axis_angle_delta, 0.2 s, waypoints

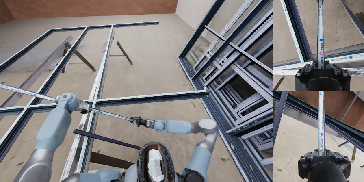R 497 150 717, 36 90 -23, 86 -23 46, 21. L 460 432 934, 46 -2 -89, -86 24 -45, 21. Camera -65 56 1669, 70 2 -71, 0 -100 -2

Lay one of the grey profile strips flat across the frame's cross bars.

right position: 0.0 2.6 4.1; rotation: -0.75 -0.65 -0.11 4.6; gripper: 0.0
left position: -0.9 5.7 -0.7; rotation: -0.59 -0.81 0.06 8.3; gripper: 0.0
